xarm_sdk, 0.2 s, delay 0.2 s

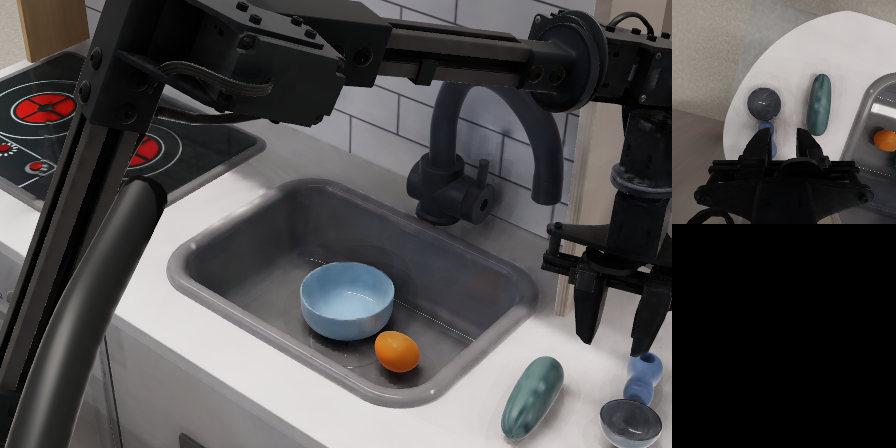R 341 -146 118, -16 -5 -98, -29 96 -1, 25. Camera -147 -350 548, 62 54 -58, 66 -75 0
arm.set_servo_cartesian([341.1, -145.8, 118.3, -179.7, -9.9, -163.4])
arm.set_gripper_position(374)

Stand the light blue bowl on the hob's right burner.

arm.set_servo_cartesian([305.1, -88.8, 114.2, -179.9, -6.8, -161.8])
arm.set_gripper_position(362)
